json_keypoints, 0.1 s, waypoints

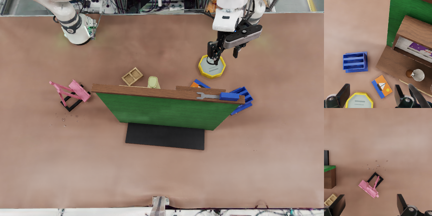R 594 -548 508, -2 2 -100, -3 -100 -2, 85. L 440 266 394, 28 17 -95, 35 -94 -6, 75. Camera 870 30 1042, -34 -1 -94, 0 100 -2
{"right": {"points": [596.1, -550.5, 627.6, 595.5, -495.9, 508.5, 592.3, -601.0, 506.7]}, "left": {"points": [406.6, 245.8, 507.4, 456.5, 221.2, 390.9, 423.4, 310.2, 396.8]}}

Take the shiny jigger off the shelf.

{"left": {"points": [391.8, 196.7, 478.5, 451.8, 178.2, 365.6, 414.4, 265.8, 371.7]}}
